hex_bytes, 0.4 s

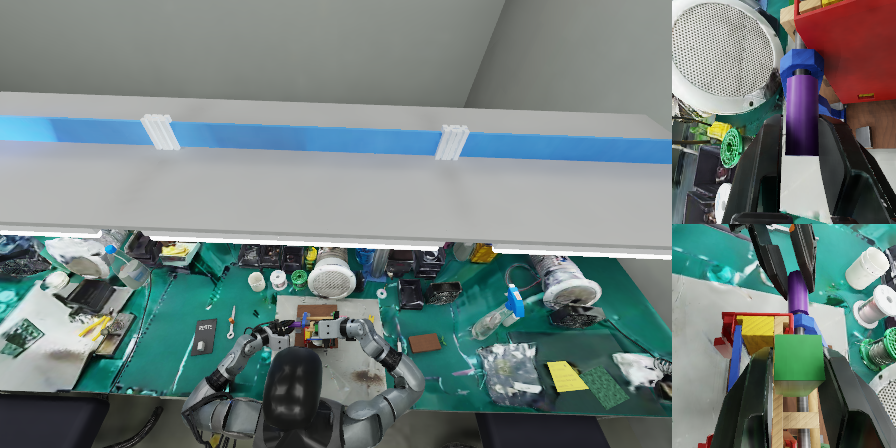R -42 906 314, -80 56 20, -1 -35 94, 21. L -133 953 338, 71 47 52, 1 74 -68, 18. Camera 1090, 2 76 64, 100 -2 0

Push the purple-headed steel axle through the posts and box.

81681E7E8802800802FFF80B7FE8136B58026B8FFF
